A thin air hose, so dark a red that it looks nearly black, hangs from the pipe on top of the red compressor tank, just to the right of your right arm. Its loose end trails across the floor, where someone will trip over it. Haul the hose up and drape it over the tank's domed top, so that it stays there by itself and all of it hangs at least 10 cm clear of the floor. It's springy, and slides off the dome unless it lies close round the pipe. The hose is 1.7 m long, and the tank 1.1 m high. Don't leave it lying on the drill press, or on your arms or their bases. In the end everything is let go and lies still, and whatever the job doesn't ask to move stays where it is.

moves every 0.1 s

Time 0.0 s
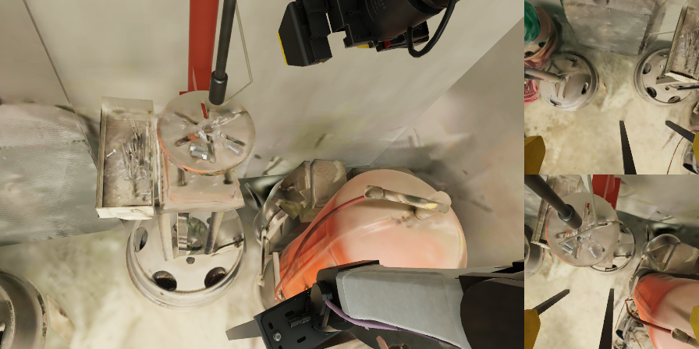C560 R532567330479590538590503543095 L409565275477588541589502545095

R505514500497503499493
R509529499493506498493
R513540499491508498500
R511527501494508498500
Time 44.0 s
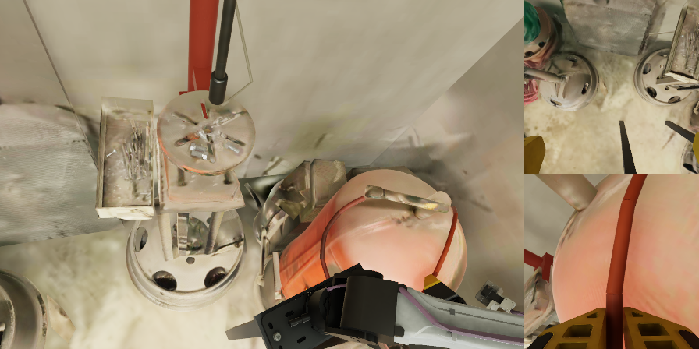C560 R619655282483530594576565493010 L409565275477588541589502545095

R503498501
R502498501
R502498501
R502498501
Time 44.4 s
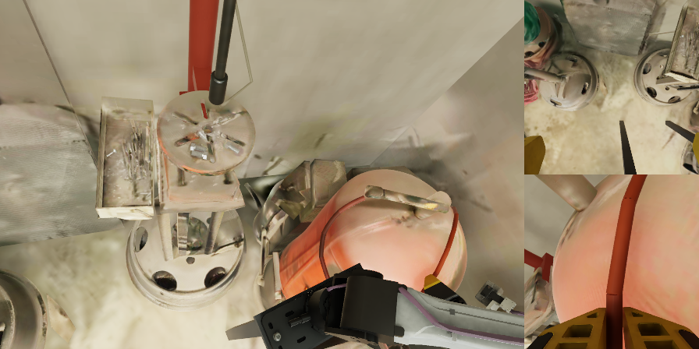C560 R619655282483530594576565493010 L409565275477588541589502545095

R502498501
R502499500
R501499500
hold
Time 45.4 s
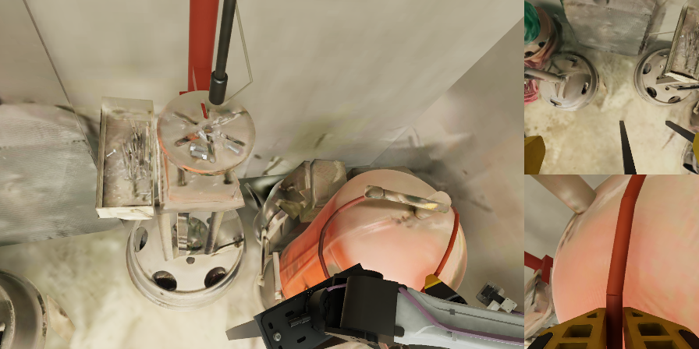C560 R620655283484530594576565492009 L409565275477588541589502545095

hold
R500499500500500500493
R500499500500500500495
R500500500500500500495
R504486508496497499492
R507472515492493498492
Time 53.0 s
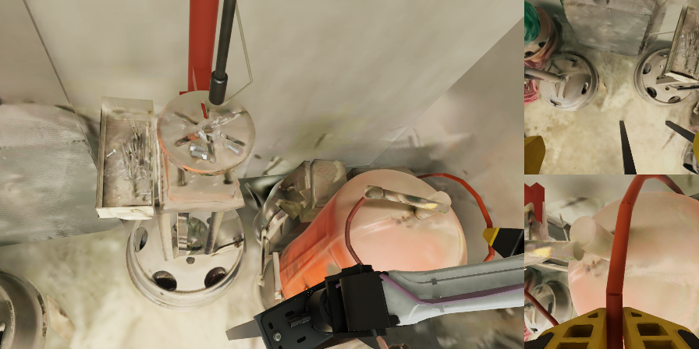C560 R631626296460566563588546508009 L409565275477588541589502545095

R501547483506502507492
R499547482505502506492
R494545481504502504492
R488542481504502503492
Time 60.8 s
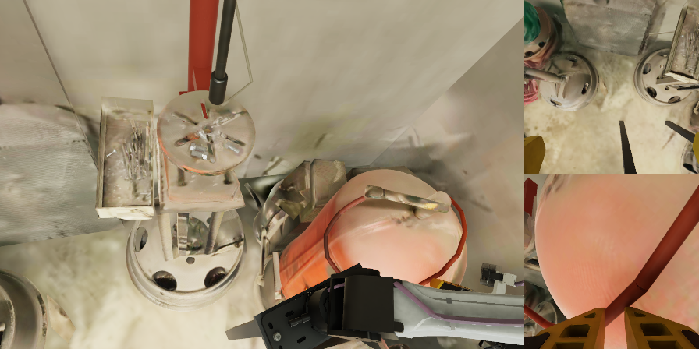C560 R622656280462556573586551505012 L409565275477588541589502545095

hold
hold
hold
hold
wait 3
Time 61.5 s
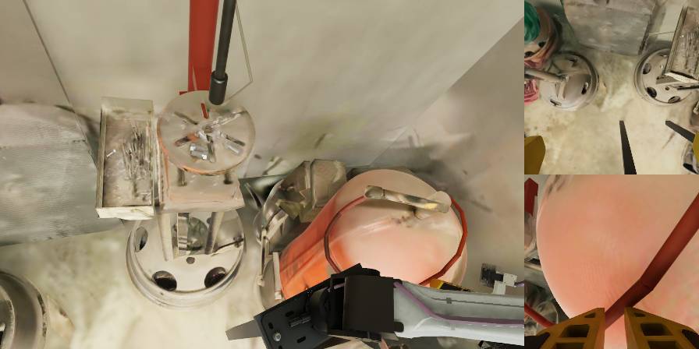C560 R622656280462556573586552505012 L409565275477588541589502545095

hold
hold
hold
hold
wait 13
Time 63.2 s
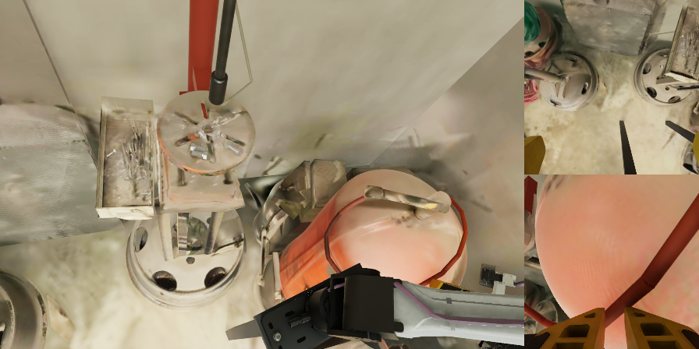C560 R622656280462557573586551505012 L409565275477588541589502545095

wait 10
R502489499500501500508
R503477497500502499508
R509475502499507498507
R511477509498513499500
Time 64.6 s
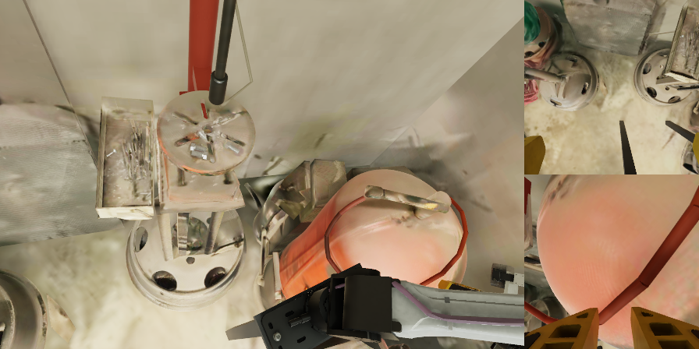C560 R624651279467560573589546502021 L409565275477588541589502545095

R514485518498519500500
R520493523498523499500
R526496526498526497505
R532496527498527495505
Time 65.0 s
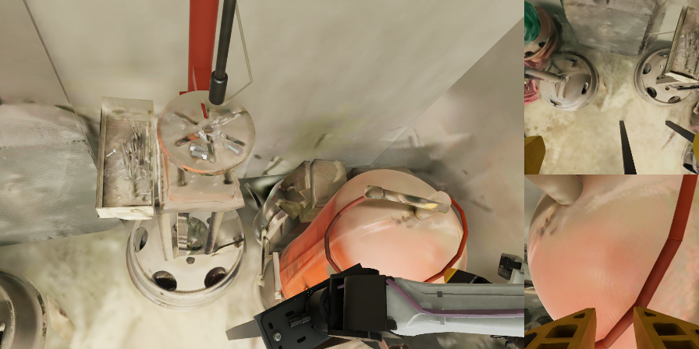C560 R626648284482564574588545483024 L409565275477588541589502545095

R534496524499527495505
R535496521499524494500
R533497518500521495500
R526498513502515496500
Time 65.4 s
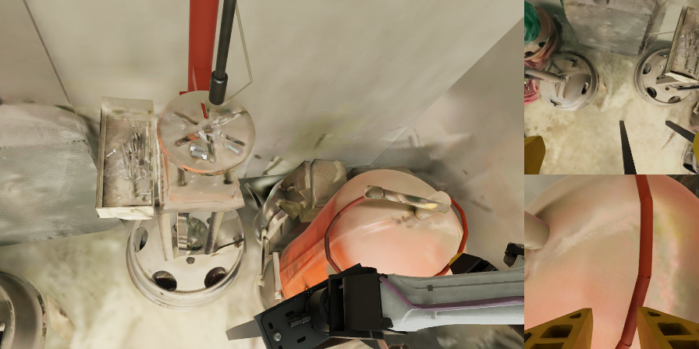C560 R632647290499568573584540463027 L409565275477588541589502545095

R523497511502513496500
R520497511502512497500
R517495512502511496500
R518495512501510496500
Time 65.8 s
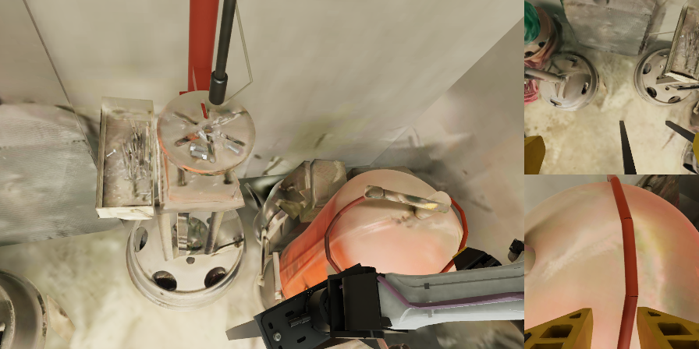C560 R635647292508568573580539455027 L409565275477588541589502545095

R518496510500509496500
R518497510500509496500
R515498507500507496500
R513498505500505496500
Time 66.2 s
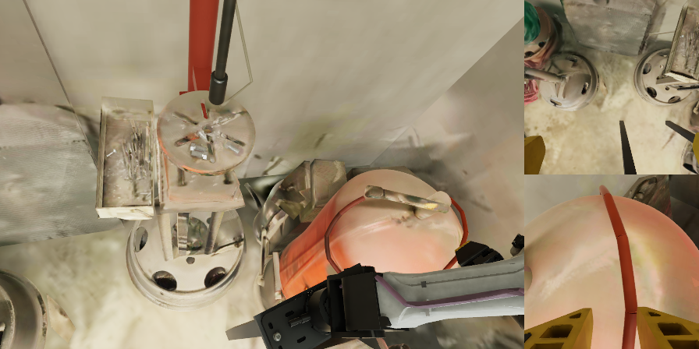C560 R637646295513568572577538449027 L409565275477588541589502545095

R512499503500504497500
R510499503500502497500
R508499503500502497500
R507499503500501497500
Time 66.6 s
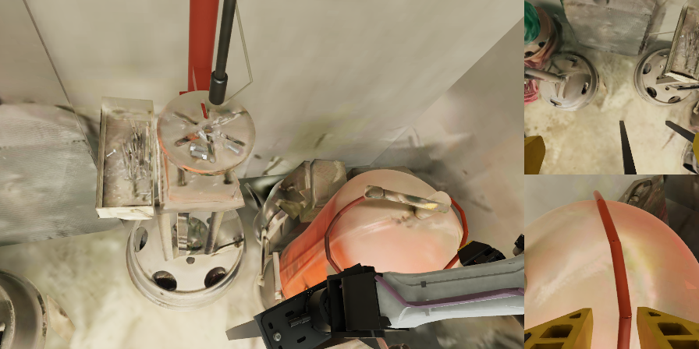C560 R638646295515569571577537448027 L409565275477588541589502545095

R506499503
R504499502
R502500501
hold
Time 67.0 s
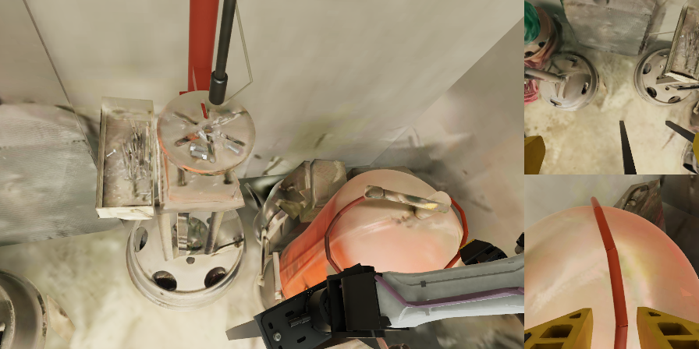C560 R640646295517568571577536447027 L409565275477588541589502545095

hold
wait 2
R501506505499496497500
R503510509498492493500
R504511509498492493500
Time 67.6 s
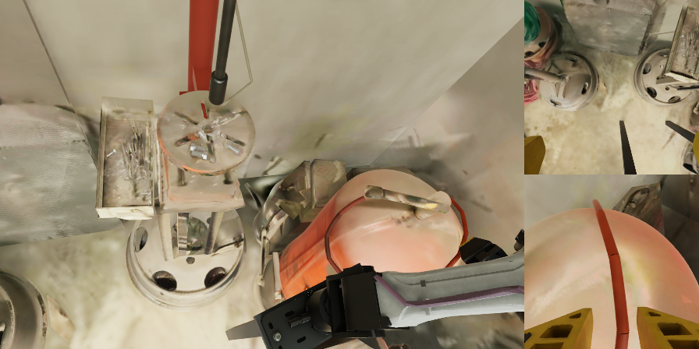C560 R640646297517568571580532449027 L409565275477588541589502545095

R504514509498493494500
R504517507498495496500
R504517507499496497500
R504514505499496497500
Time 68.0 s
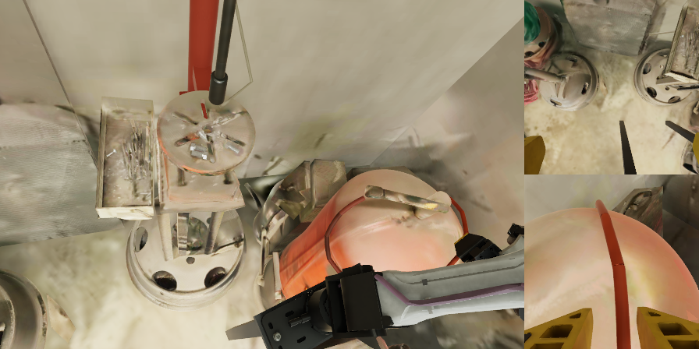C560 R641648300517568571583529453027 L409565275477588541589502545095

R504513504499497498495
R504512505499498499495
R505513506
R505514506
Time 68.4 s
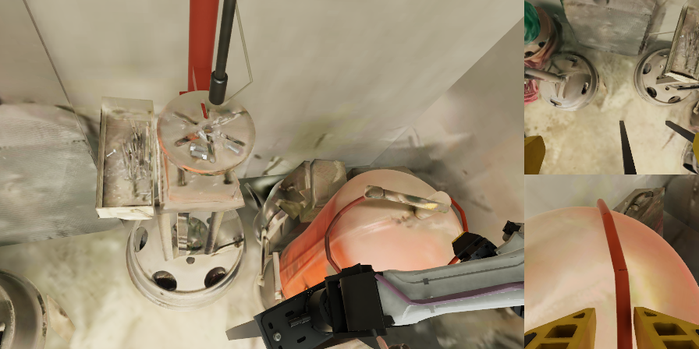C560 R641650301516568571585527454023 L409565275477588541589502545095

R505512504500500500477
R505509502500500500477
R504507501500500500492
R503507500500500501492
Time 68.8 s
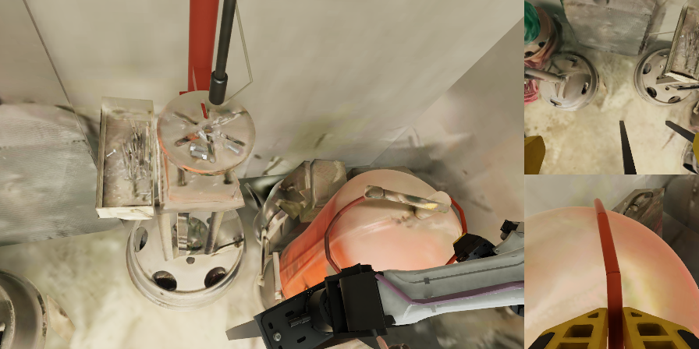C560 R641651302517568571585526454009 L409565275477588541589502545095

R503507500500500501492
R503507500
R502506500
R501504500
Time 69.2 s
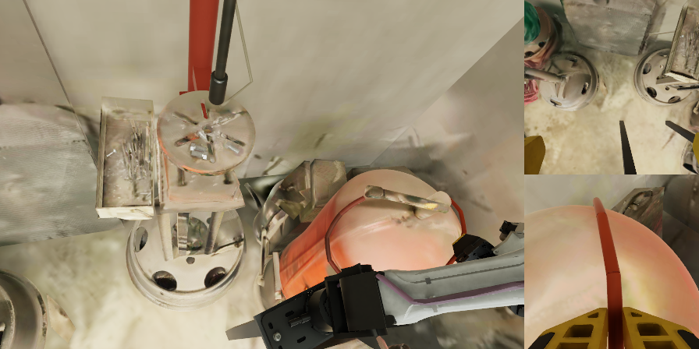C560 R642652302517568571585527454009 L409565275477588541589502545095

R500502500
hold
hold
hold
R500501500500500500514
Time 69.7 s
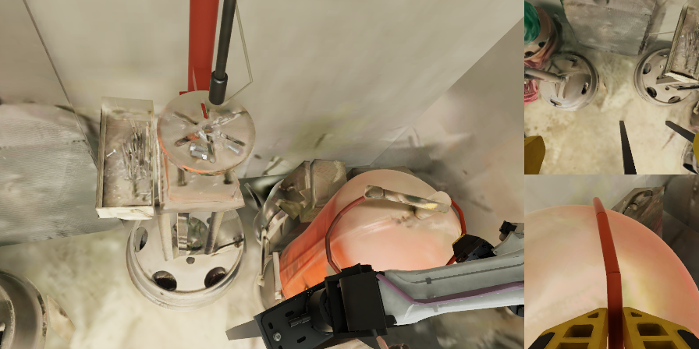C560 R642653302517568571585527454009 L409565275477588541589502545095

R500501500500500500508
R500501500500500500505
hold
R501498500
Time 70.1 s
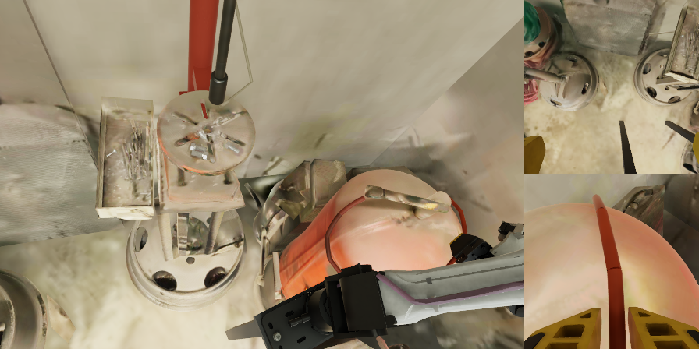C560 R642653302516569571585527454017 L409565275477588541589502545095

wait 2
R500500501
R500502501
R500503502
R499505502
R498506502
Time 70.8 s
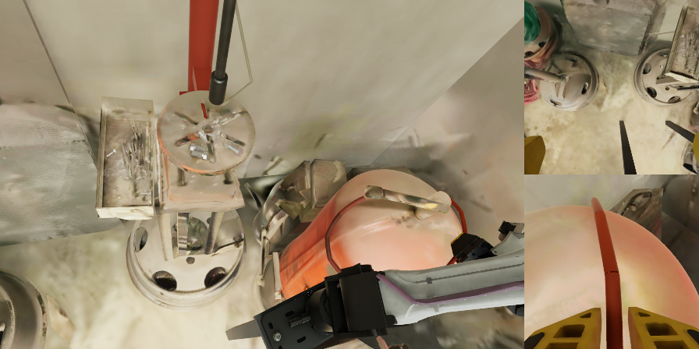C560 R643653302517568571585526455017 L409565275477588541589502545095

R497505501
R497504500500500501484
R497503500500500501484
R497503500500500501492
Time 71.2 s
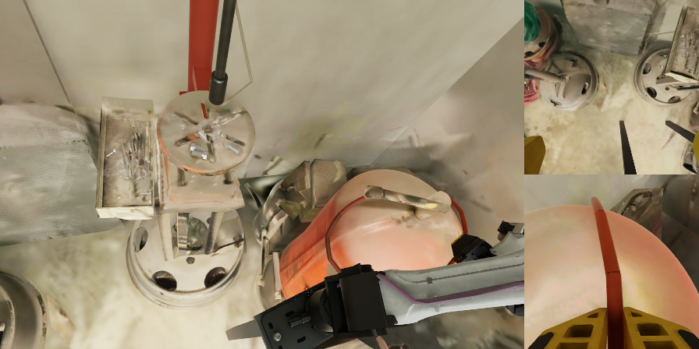C560 R643654302517568571585526455009 L409565275477588541589502545095

R496503500500500501492
R497503500500500501492
R497503500
R496503500
R496502500
R496502500
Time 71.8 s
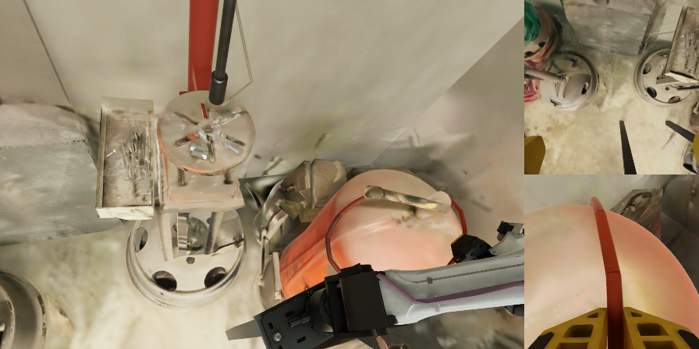C560 R643654302518568571585525454009 L409565275477588541589502545095

R497502500
R497502500
R497501500
R497501500
R497501500
R497501500
R497501500
R497501500
R498501500
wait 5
R497486505500496502492
R495472511501492504492
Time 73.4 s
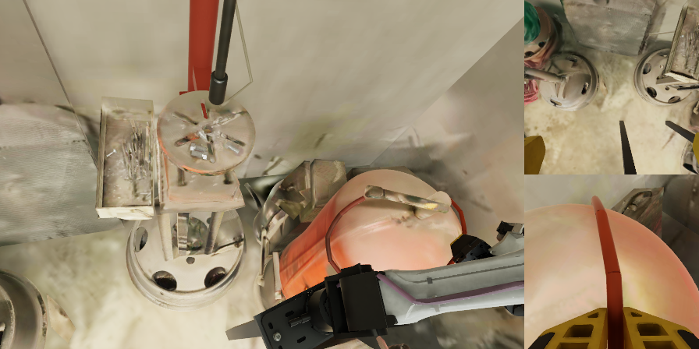C560 R642654303515569571585527455009 L409565275477588541589502545095

R494458516501489505492
R496445519503486502492
R498436521504485500492
R497433523504484500492
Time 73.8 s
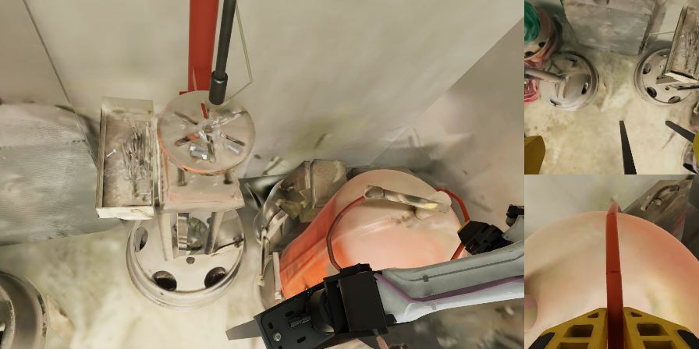C560 R640644308501571571587534465009 L409565275477588541589502545095

R491433529503483501492
R486433533502482502492
R481433535502481502492
R479433534501481502492
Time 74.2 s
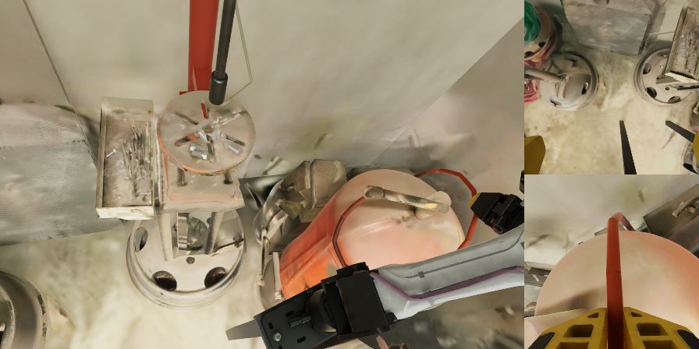C560 R636630318483571568590539481009 L409565275477588541589502545095

R474437530500482501492
R469441526499482501492
R470453517499485500492
R477461510500488498492
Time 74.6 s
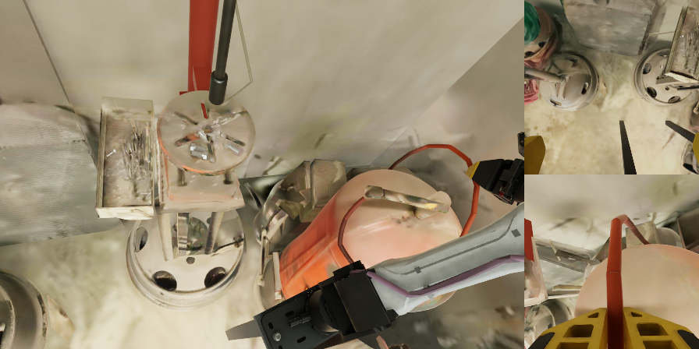C560 R627620327467572561590544496009 L409565275477588541589502545095

R485467504501492496492
R492469503502494494492
R496469504503495493492
R497469506504495492492
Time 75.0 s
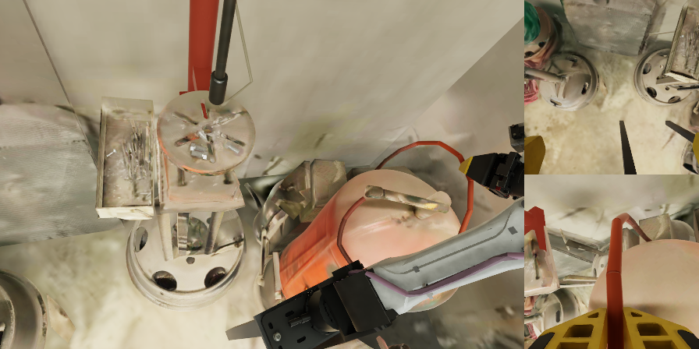C560 R622618327462573557589546500009 L409565275477588541589502545095

R498469506504496492492
R498470506504496492492
R499470506504496493492
R501472505505497493492
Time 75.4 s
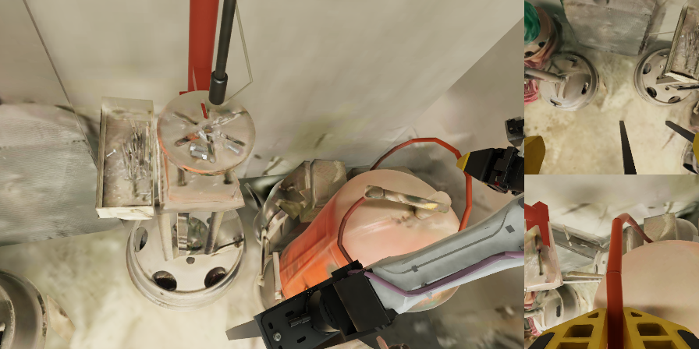C560 R620616328460573555589546503009 L409565275477588541589502545095

R503473504505498493492
R504475503505499493492
R505475503505499493492
R505475503505499493492
R505475503505499493492
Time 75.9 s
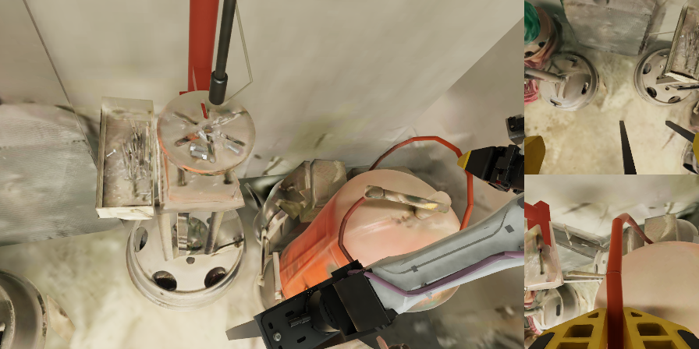C560 R619615328460573555589545504009 L409565275477588541589502545095

R505478503505499493492
R504485503504499495492
R502494502
hold
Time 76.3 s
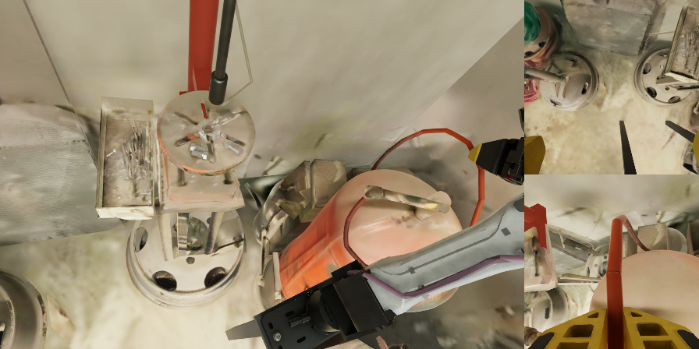C560 R620610329464574557592540506009 L409565275477588541589502545095

R501502501
R501502501
R501502501
R501502501
R501502501
R501502501
R501502501
R500502501
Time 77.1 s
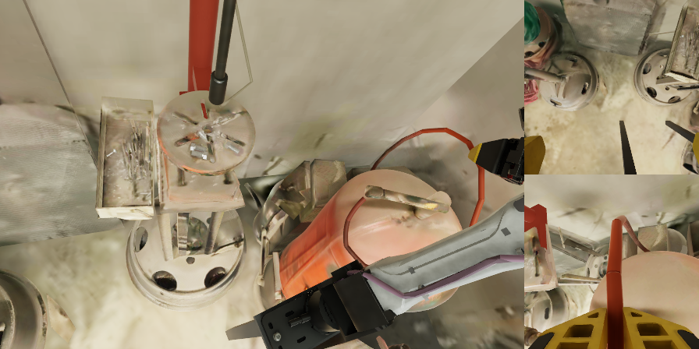C560 R620610329464574557592540507009 L409565275477588541589502545095

R500502501
R510510493502502501492
R520517484503504501492
R522520482503504501492
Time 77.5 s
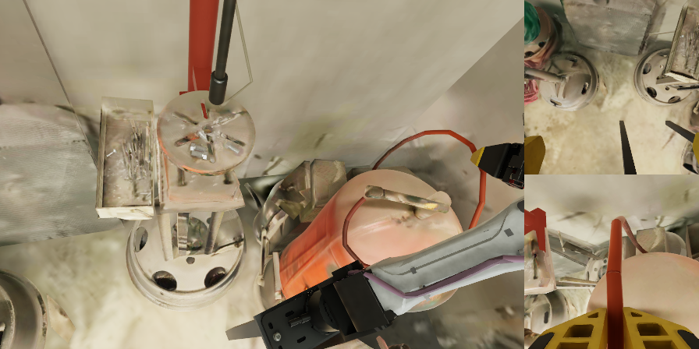C560 R623611327465572560591540505009 L409565275477588541589502545095

R525524478503504500492
R524524478504503499492
R519521482504502499492
R515525478504503499492
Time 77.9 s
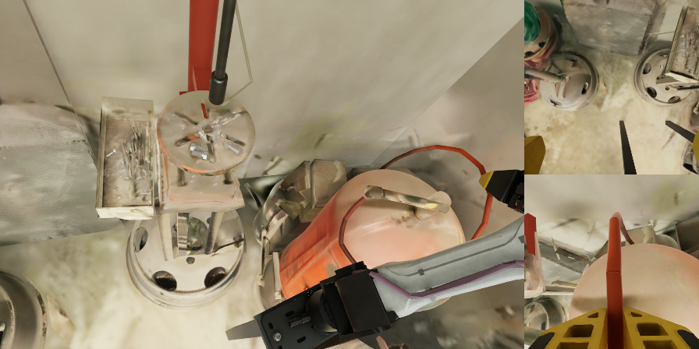C560 R631618320468568566591541502009 L409565275477588541589502545095

R512529475505504498492
R506524480503502498492
R501530478503503499492
R498533477503504498492
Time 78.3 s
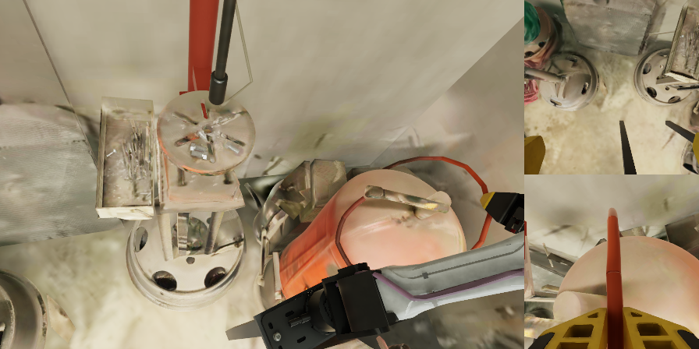C560 R633624313473565571592540499009 L409565275477588541589502545095

R495529480502503499492
R497530477502504498492
R499532475503504496492
R497529479502503498492
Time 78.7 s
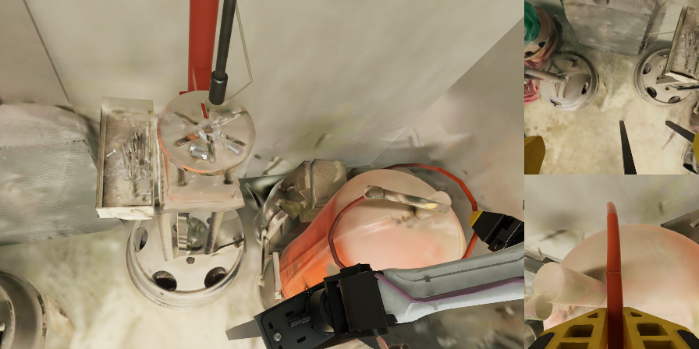C560 R632632306477562575592539495009 L409565275477588541589502545095

R494531477501504498492
R492532478501505497492
R486535476500506497492
R486535474499507497492
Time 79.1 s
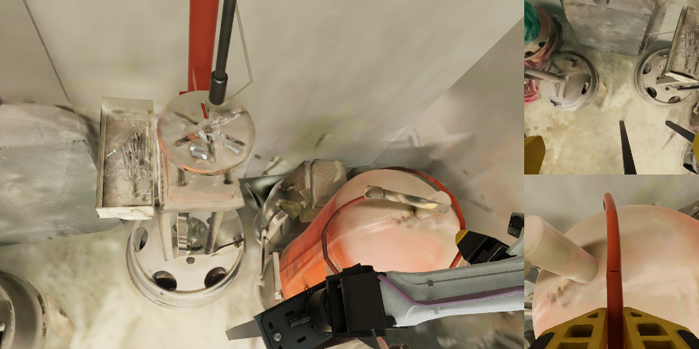C560 R629640300483559579592539490009 L409565275477588541589502545095

R492525482498504496492
R493523484498503496492
R493522485498503496492
R489524483497504498492
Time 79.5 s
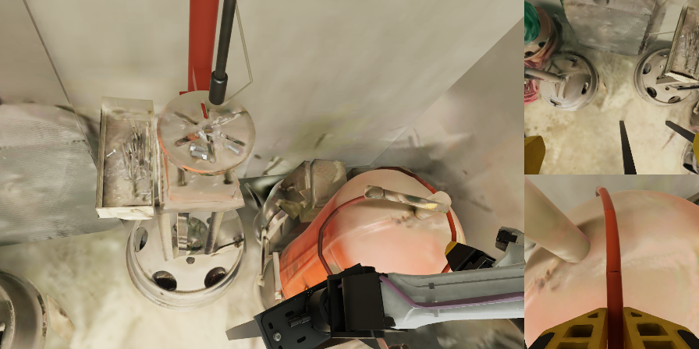C560 R627645296490559580592536486009 L409565275477588541589502545095

R491520486497503499492
R492519488496502499492
R492518489496502500492
R490518488496502501492
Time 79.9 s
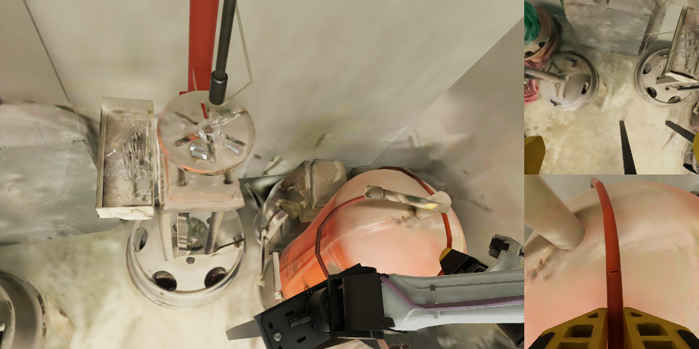C560 R626648294494558581592534483009 L409565275477588541589502545095

R490518488496502501492
R490518488496502501492
R489518489496501501492
R489518488496501501492
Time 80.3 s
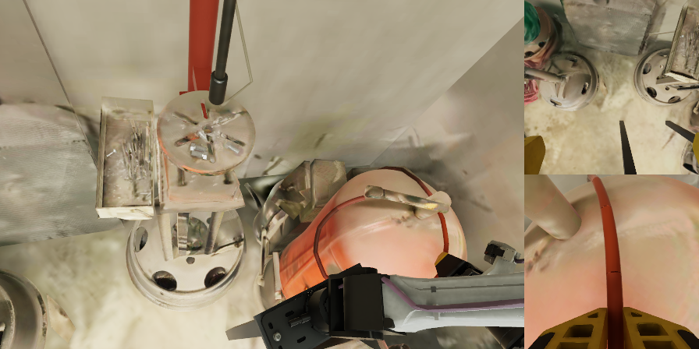C560 R625650292496558582592534480009 L409565275477588541589502545095

R490516490495501501492
R491514492495500501492
R491513493495499502492
R492512494495499502492
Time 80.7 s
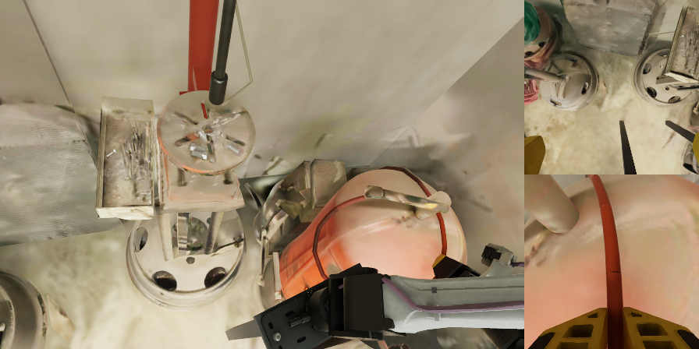C560 R625651291497557582592533480009 L409565275477588541589502545095

R492511494495499502492
R492511494495500502492
R492511494495500502492
R493509494495499502492
R497507496496499501492
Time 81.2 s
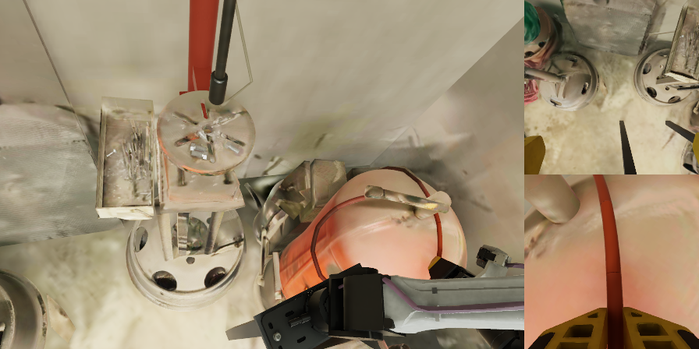C560 R623652291496559581592534479009 L409565275477588541589502545095

R498504497497499501492
R499503497
R499502498
R499502498
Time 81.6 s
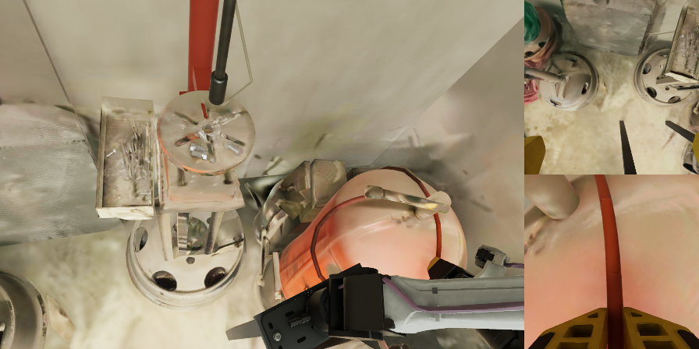C560 R623653291496560580592534480009 L409565275477588541589502545095

hold
hold
hold
hold
hold
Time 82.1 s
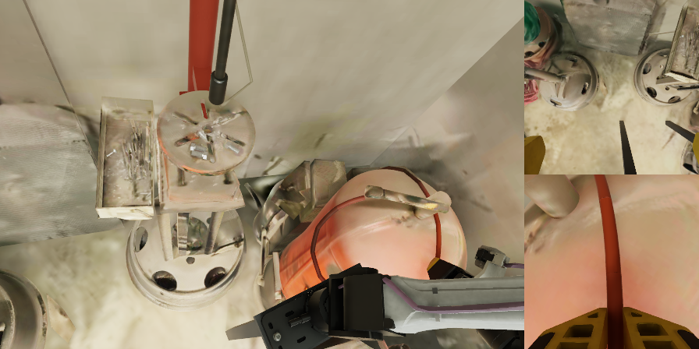C560 R623653290496560580592534480009 L409565275477588541589502545095

hold
hold
hold
R500500500500501500514
hold
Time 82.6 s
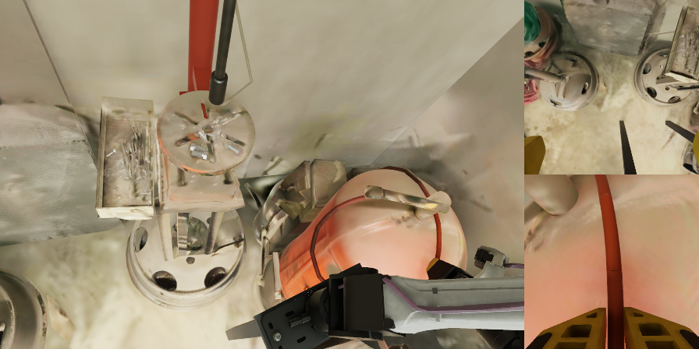C560 R622654289495561579591535479015 L409565275477588541589502545095

hold
R502498504501500499492
R501497505502500499491
R501496505503500499494
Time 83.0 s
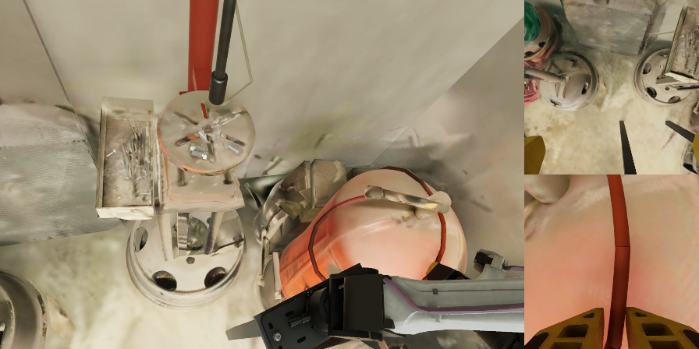C560 R623655288496563577592533477013 L409565275477588541589502545095

R500496506504500500500
R499495506503500500500
R499496506503500500500
R499496505503500500510
R499496504503500500510
